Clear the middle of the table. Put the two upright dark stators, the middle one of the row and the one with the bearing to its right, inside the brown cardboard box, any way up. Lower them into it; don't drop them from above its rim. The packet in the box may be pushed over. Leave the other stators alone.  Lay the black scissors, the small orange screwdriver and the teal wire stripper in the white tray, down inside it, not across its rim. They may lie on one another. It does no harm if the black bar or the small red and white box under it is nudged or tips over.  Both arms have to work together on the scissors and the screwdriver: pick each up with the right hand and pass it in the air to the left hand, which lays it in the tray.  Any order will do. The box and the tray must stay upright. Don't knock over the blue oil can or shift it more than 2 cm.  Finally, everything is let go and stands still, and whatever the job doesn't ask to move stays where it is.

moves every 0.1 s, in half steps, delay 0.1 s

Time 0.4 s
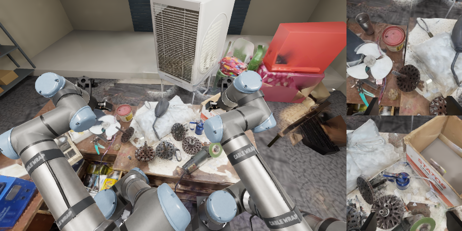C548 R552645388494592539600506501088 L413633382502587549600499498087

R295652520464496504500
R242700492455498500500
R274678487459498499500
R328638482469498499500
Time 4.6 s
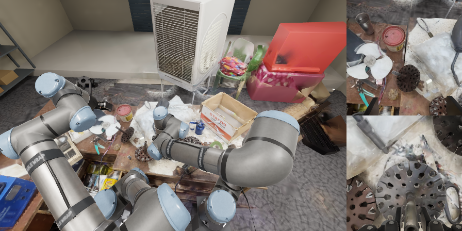C548 R487710375500600500600500499016 L413633382502587549600499498087

R504478493500500500484
R508460483500500500484
R505418485502500500484
R503382488
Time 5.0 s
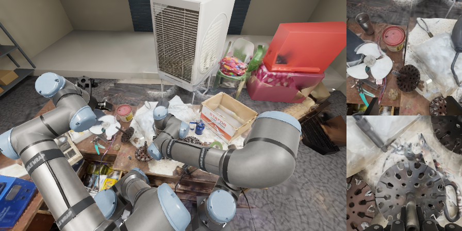C548 R488708374501600499600499499016 L413633382502587549600499498087

R503354495
R502336498
R513328507
R524326513
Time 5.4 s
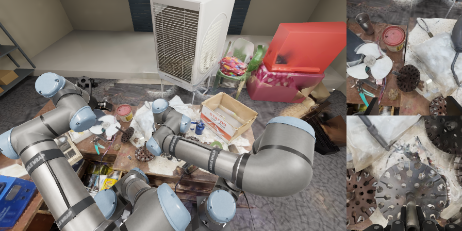C548 R488691373501600500600499499016 L413633382502587549600499498087

R542330524
R559334531
R571340540
R580346544
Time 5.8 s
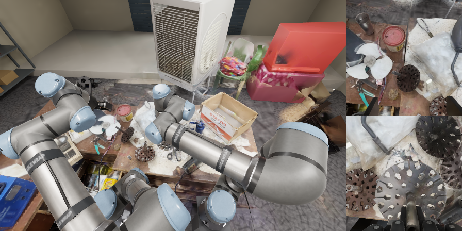C548 R493671376501600500600499499016 L413633382502587549600499498087

R564384535
R546420524
R528454514
R514476509
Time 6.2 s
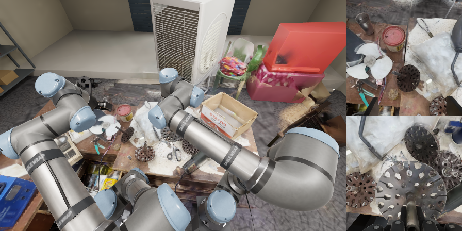C548 R500658379501600500600499499016 L413633382502587549600499498087

R507486506
R503492505
R500496502
hold
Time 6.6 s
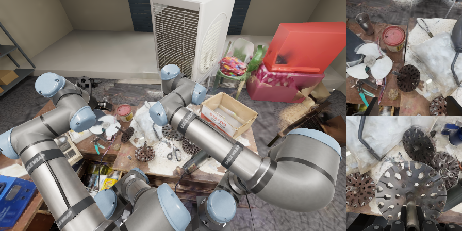C548 R501656380500600500600500499016 L413633382502587549600499498087

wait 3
R503500513
R521494546
R549486593
R592480649
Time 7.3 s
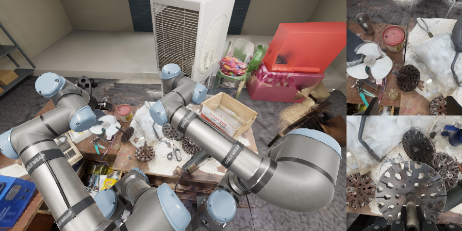C548 R502655383500600500600500500016 L413633382502587549600499498087

R644478702
R628484670
R676486695
R728494708
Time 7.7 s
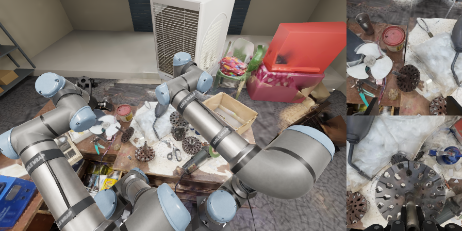C548 R517652404500600500600500500016 L413633382502587549600499498087

R695496666
R750504676
R692506624
R742512627
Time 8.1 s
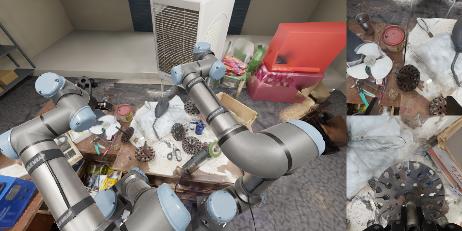C548 R543652426500600501600500499016 L413633382502587549600499498087

R687512591
R733518593
R758522582
R711520563
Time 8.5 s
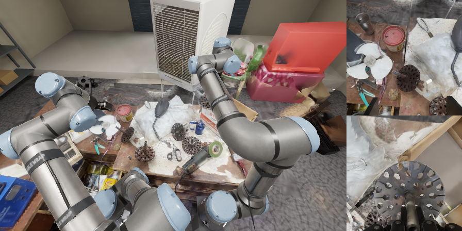C548 R568653438500600501600500500016 L413633382502587549600499498087

R706520550
R663518532
R615514519
R571510512
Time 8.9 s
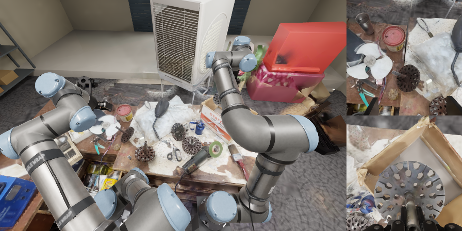C548 R592655443500600500600500499016 L413633382502587549600499498087

R538508506
R518506504
R508506502
R504504501
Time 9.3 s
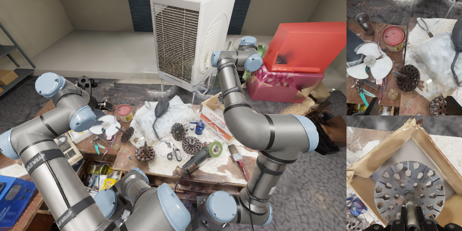C548 R596655444500600500600500499016 L413633382502587549600499498087

R502504500
R502504500
R502504500
R502528509
R504586530
R507666553
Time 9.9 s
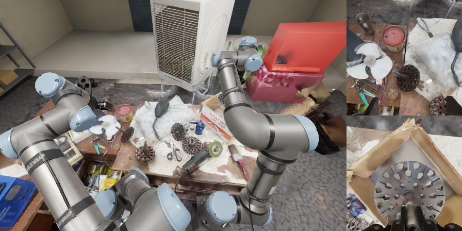C548 R597657445500600500600500499016 L413633382502587549600499498087

R508746565
R506716555
R506744546
R506740530
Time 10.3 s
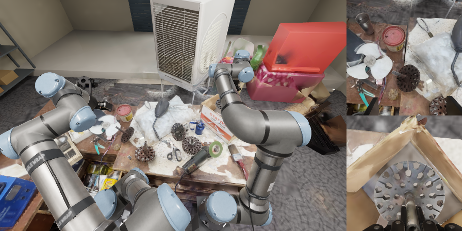C548 R597682452500600500600500500016 L413633382502587549600499498087

R504710517
R502656509
R502598502
R500554500
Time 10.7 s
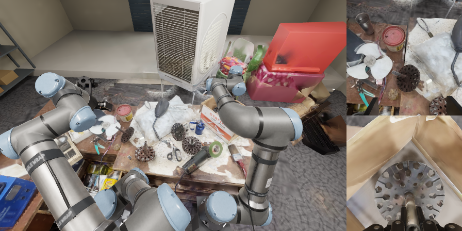C548 R598705454500600500600500500016 L413633382502587549600499498087

R498526500
R498514500
R498506500
hold
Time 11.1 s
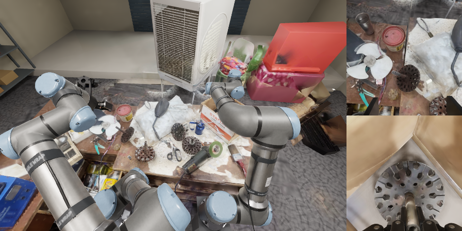C548 R598708454500600500600500500016 L413633382502587549600499498087

hold
hold
R500498500500500500534
R500498500500500500534
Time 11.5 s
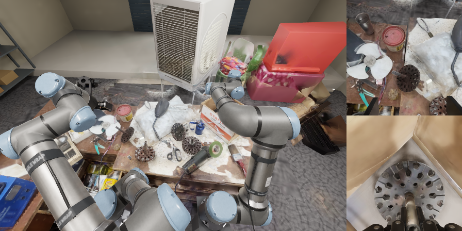C548 R598708454500600500600500500016 L413633382502587549600499498087

R500478500500500500534
R500458500500500500534
R500420498500500500534
R500386498500500500519
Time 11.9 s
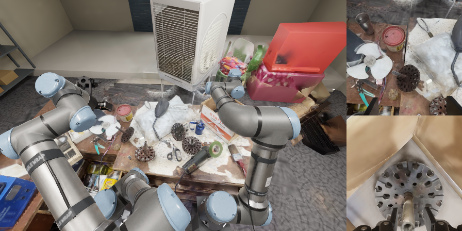C548 R598706455500600500600500499050 L413633382502587549600499498087

R492364490500500500506
R485350482500500500506
R470348467
R459350456
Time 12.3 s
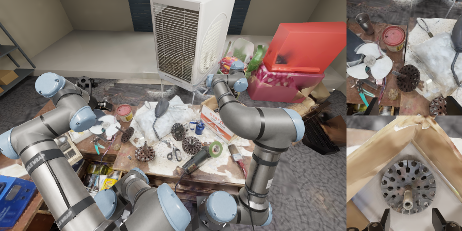C548 R597690453500600500600500500057 L413633382502587549600499498087

R464388461
R472424469
R484456482
R492478490
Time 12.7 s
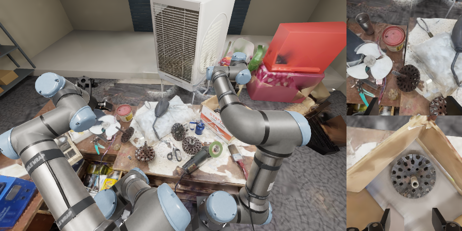C548 R593677449500600500600500500056 L413633382502587549600499498087

R495490495
R498494498
R498496498
hold
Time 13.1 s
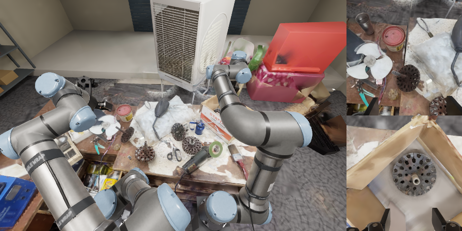C548 R593676449500600500600500500056 L413633382502587549600499498087

hold
R489500495
R463504484
R424510465
R378520440
R337530411
R308542380
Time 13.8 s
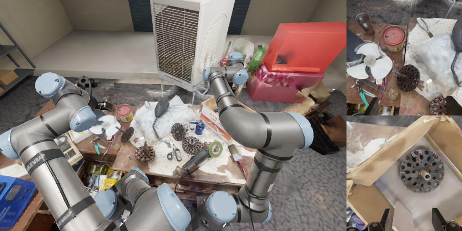C548 R582677444500600500600500499056 L413633382502587549600499498087

R290554347
R337546374
R340556352
R350566336
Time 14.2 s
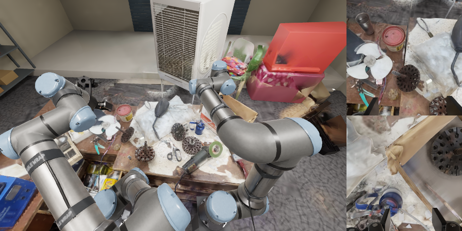C548 R559682428500600500600500500056 L413633382502587549600499498087

R351578311
R387566346
R401572339
R418574343
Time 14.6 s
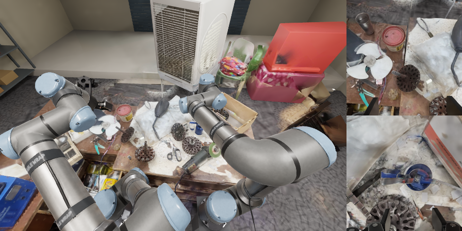C548 R543690409500600500600500500056 L413633382502587549600499498087

R430576343
R446572357
R461558389
R478540425
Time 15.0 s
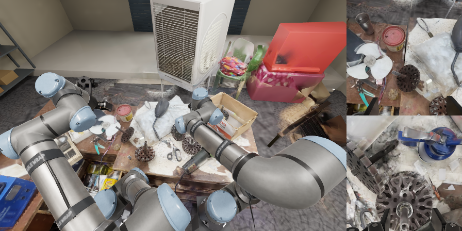C548 R535699391500600500600500500056 L413633382502587549600499498087

R489524457
R495514476
R498506489
R499504494
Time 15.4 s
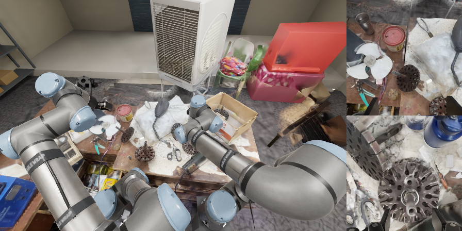C548 R533701386500600500600500500056 L413633382502587549600499498087

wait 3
R500524500
R502566502
R503588503
R504578501
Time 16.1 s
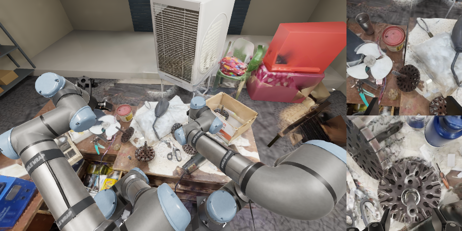C548 R533705386500600500600500500056 L413633382502587549600499498087

R504558501
R504534499
R504518501
R502510500
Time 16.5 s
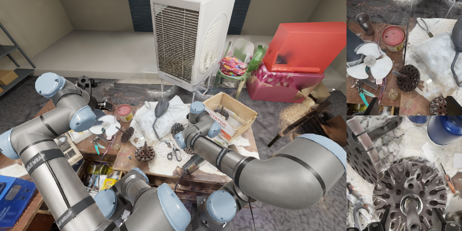C548 R533712386500600500600500499056 L413633382502587549600499498087

R502506500
R502504500
hold
hold
R502502500498500500460
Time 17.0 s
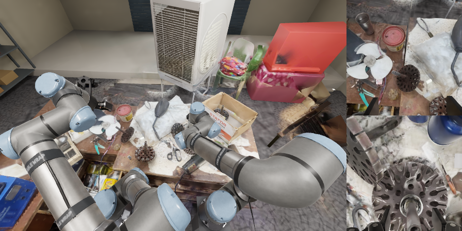C548 R533712386500600500600500499056 L413633382502587549600499498087

R502500500500500500460
R500500500500500500460
hold
R500498500500500500460
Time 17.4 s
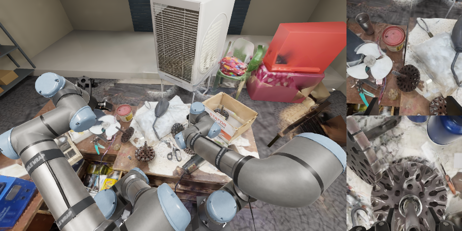C548 R534713386500600500600500499031 L413633382502587549600499498087

R500498500500500500470
R500498500500500500484
R500498500500500502484
R497482485500500502485
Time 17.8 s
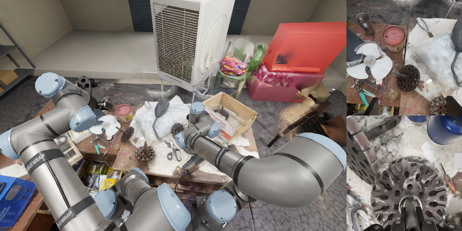C548 R534713385500600500600500500016 L413633382502587549600499498087

R496464472
R495424466
R493386468
R495356476
R496334489
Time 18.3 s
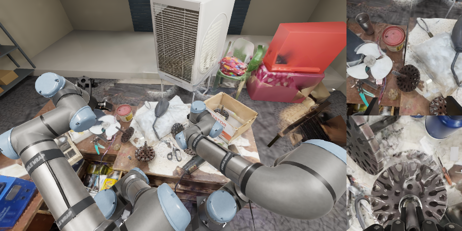C548 R534704381500600499600500500016 L413633382502587549600499498087

R506324501
R516320512
R515360514
R531366525
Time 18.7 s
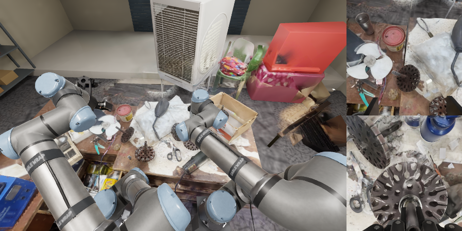C548 R534684382500600499600500499016 L413633382502587549600499498087

R544368534
R558360546
R568354554
R554386543
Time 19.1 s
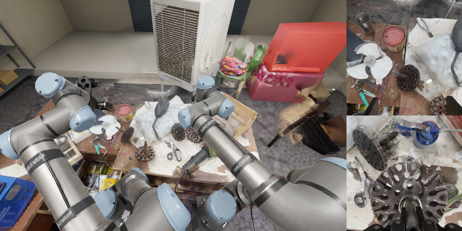C548 R540669386500600499600500499016 L413633382502587549600499498087

R538420531
R521452517
R510474510
R503486505
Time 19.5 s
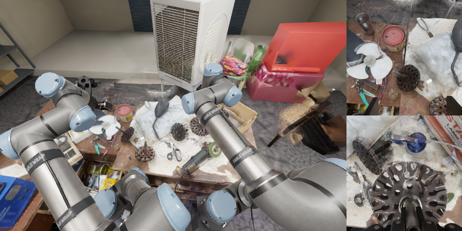C548 R545660389500600499600500499016 L413633382502587549600499498087

R501490504
R500494502
R500494502
R498494502
R509492514
R545486549
R598478595
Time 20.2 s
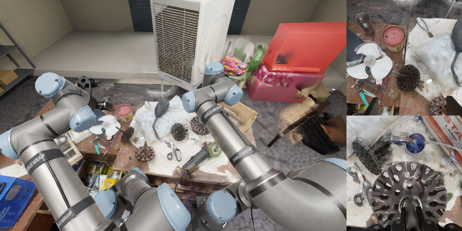C548 R546659390500600499600500500016 L413633382502587549600499498087

R668476640
R741478670
R709484638
R753492634
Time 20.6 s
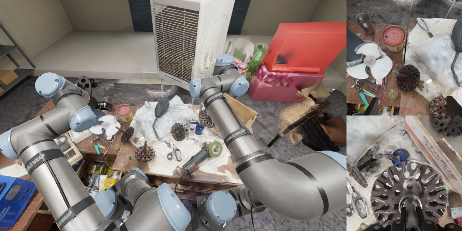C548 R566657407499600499600500499016 L413633382502587549600499498087

R691496591
R723504584
R730508571
R709510556
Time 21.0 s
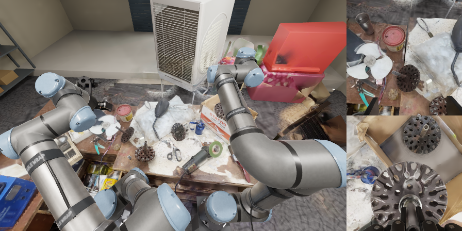C548 R591657419499600499600501500016 L413633382502587549600499498087

R656508537
R600504522
R553500512
R525496506
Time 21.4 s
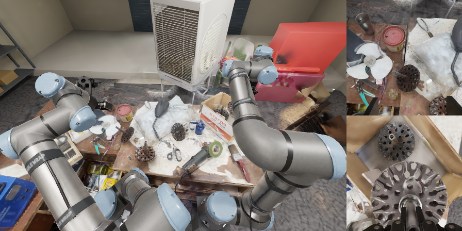C548 R609659423499600499600501499016 L413633382502587549600499498087

R511496505
R505494503
R502494502
R502494502
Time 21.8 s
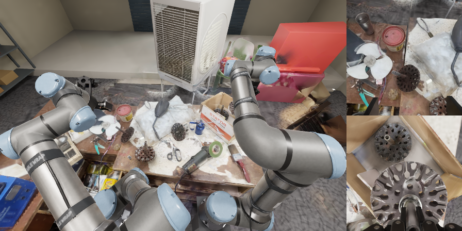C548 R611659423499600499600501499016 L413633382502587549600499498087

R500494502
R500494502
R501510506
R499550512
R500606518
R498672518
R495722511
R490752498
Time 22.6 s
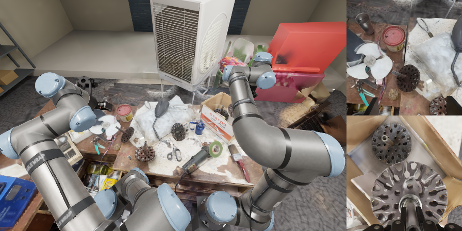C548 R611672425499600500600501500016 L413633382502587549600499498087

R492700492
R488694479
R488670471
R490640471
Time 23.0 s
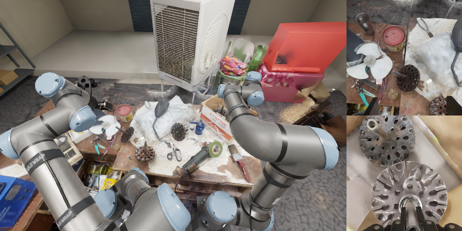C548 R610698424499600500600501500016 L413633382502587549600499498087

R493600478
R495562485
R495532493
R497516497
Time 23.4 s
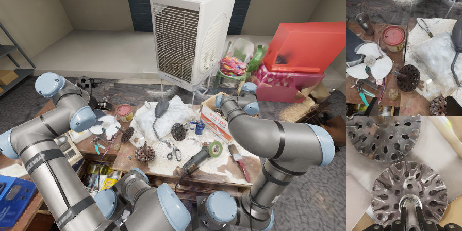C548 R609710421499600500600501500016 L413633382502587549600499498087

R498508500
R498504500
hold
R498500500500500498535
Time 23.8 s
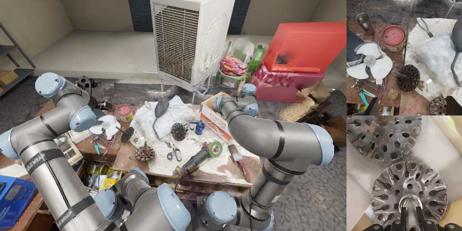C548 R609711421499600500600501500016 L413633382502587549600499498087

R498500500500500498535
R498480500500500498535
R500460502500500500535
R500422500
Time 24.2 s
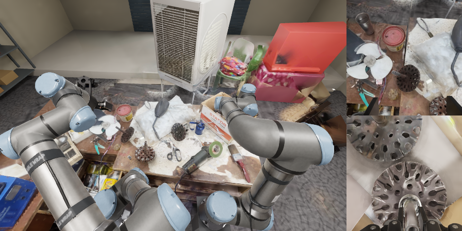C548 R609710421500600500600500500038 L413633382502587549600499498087

R500390500500500500489
R491368494500500500475
R482354488500500500475
R464354478500500500476
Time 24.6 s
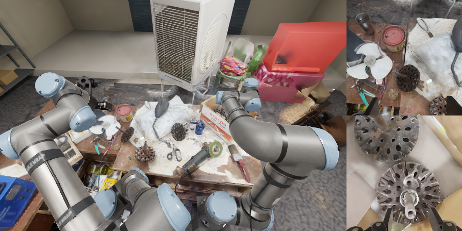C548 R609697421500600500600500500040 L413633382502587549600499498087

R447356470500500500486
R434360463
R426362457
R440396464
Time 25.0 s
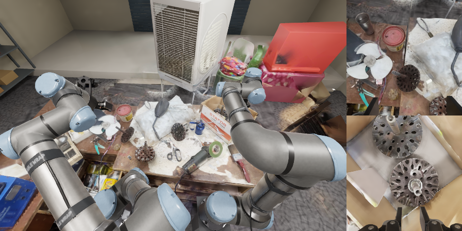C548 R603680418500600500600500500026 L413633382502587549600499498087

R459430474
R475460484
R488480491
R493490494
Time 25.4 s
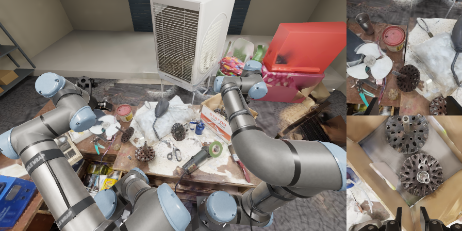C548 R598671415500600500600500500026 L413633382502587549600499498087

R497494495
R498498498
hold
hold
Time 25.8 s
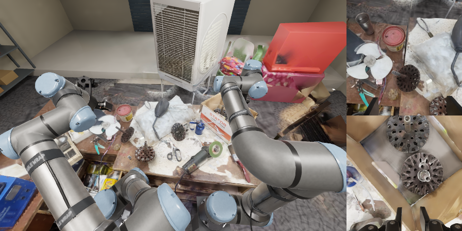C548 R597670415500600500600500500026 L413633382502587549600499498087

hold
hold
L500500500500500500460
L500500500500500500460
L500500500500500500460
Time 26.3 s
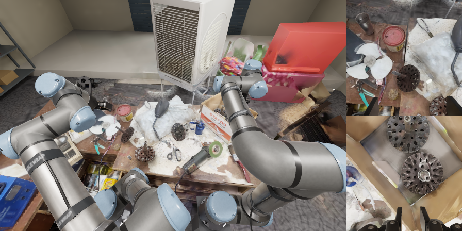C548 R597670415500600500600500500026 L413633382502587549600499498087

hold
L500500500500500500460
L500500500500500500471
L500500500500500500485
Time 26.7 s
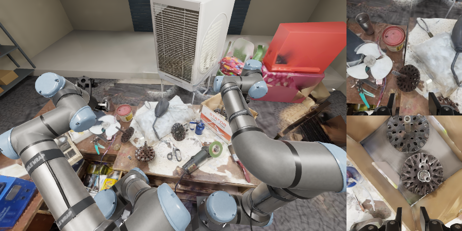C548 R597671415500600500600500500026 L413633382502587549600499498047

L500500500500500500484
L500500500500500500492
L491506504
L467526519496494499500
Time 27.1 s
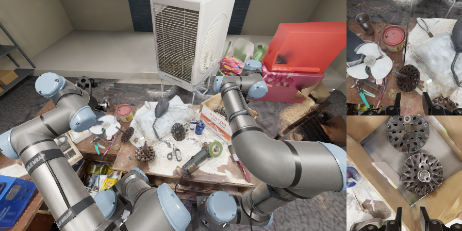C548 R597671415500600500600500500026 L413633382502587549600499498032

L430560538492488498500
L389602559489482495500
L349648573483474494500
L319696579479468493500
